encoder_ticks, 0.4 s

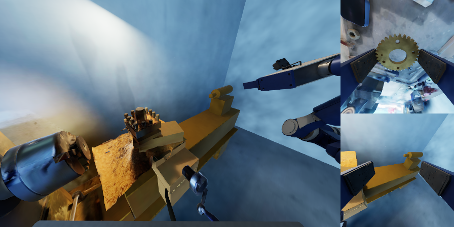R joints -7 70 97 -127 29 140 -8, 517 -361 484, 94 1 -34, 12 -95 30, 86. L joints -119 35 113 -60 -104 115 72, 163 818 360, -12 8 -99, -45 -89 -1, 77. Torso joints 646. Base. Camera 110 -2 555, 88 0 -48, 0 -100 0
1971,2845,3152,599,2376,3643,1958,86,696,2441,3338,1369,870,3355,2862,77,646,0,0,2048

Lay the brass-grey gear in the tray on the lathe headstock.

1971,2845,3152,599,2376,3643,1958,86,608,2432,3446,1256,866,3294,2797,60,646,0,0,2048
